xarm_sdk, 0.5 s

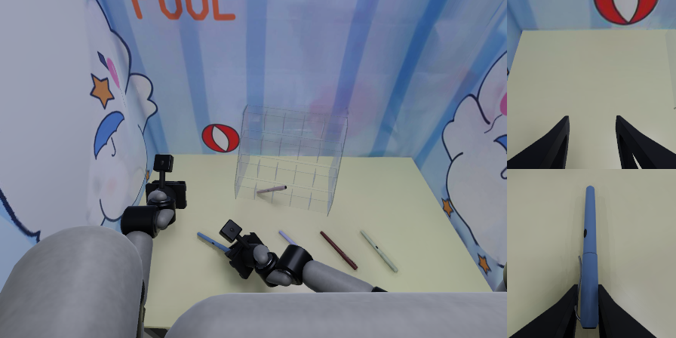R 389 124 25, 40 64 -66, 85 -53 -1, 16. L 538 281 139, 83 -4 -55, -5 -100 0, 39. Base. Camera 64 59 701, 70 0 -72, 0 -100 0
right.set_servo_cartesian([389.5, 124.0, 24.8, -179.0, -48.9, 56.9])
right.set_gripper_position(150)
left.set_servo_cartesian([537.9, 280.7, 139.4, -179.9, -56.6, -2.8])
left.set_gripper_position(368)
base.move(0.0, 0.0, 0.0)

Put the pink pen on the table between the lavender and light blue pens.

right.set_servo_cartesian([389.9, 126.3, 23.2, -178.6, -49.5, 56.9])
right.set_gripper_position(338)
left.set_servo_cartesian([537.8, 280.8, 139.2, -179.9, -56.6, -2.8])
left.set_gripper_position(379)
base.move(0.0, -0.1, 0.0)
